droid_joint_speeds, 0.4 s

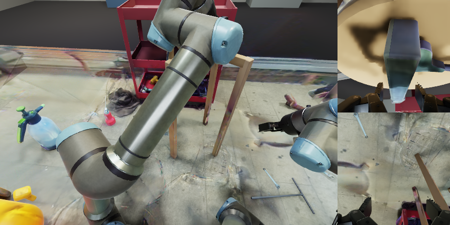R joints 45 -128 111 -96 -70 -41, 377 -335 415, 49 2 -87, -5 100 0, 88. L joints 41 -76 37 -102 -79 -9, 602 -63 737, 68 -40 -62, 51 86 0, 54. Camera -41 71 948, 69 4 -72, 4 -100 -2

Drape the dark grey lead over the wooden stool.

[0.00, 0.00, 0.00, 0.00, 0.00, 0.00, 0.00, -0.03, -0.05, -0.04, 0.07, 0.03, -0.01, 0.37]
